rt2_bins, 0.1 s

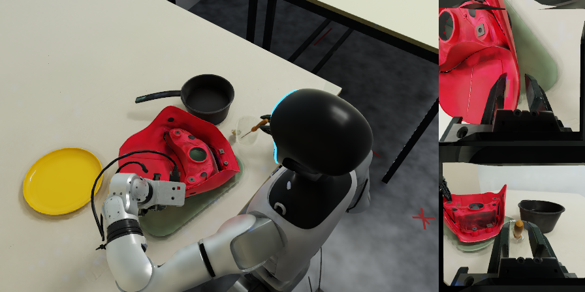R 244 -192 99, 81 57 14, 57 -82 1, 27. L 257 137 83, 3 -45 -89, -63 69 -37, 28. Camera -139 338 893, 42 -40 -81, -69 -73 0

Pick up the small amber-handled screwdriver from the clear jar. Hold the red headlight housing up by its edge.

0 128 128 128 128 128 128 175 128 128 128 128 128 128 167
